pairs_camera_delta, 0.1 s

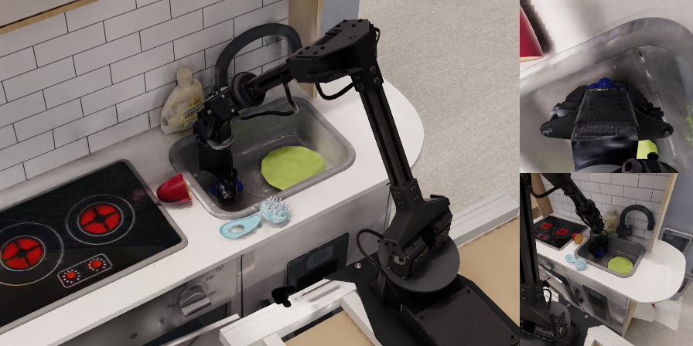R -51 16 1390, 2 71 71, -14 -70 70, 44. Camera 1038, 0 -69 -72

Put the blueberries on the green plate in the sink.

position x=+4 y=-29 z=-19 rotation rx=+1.0 ry=-0.9 rz=+1.6 grip=-44
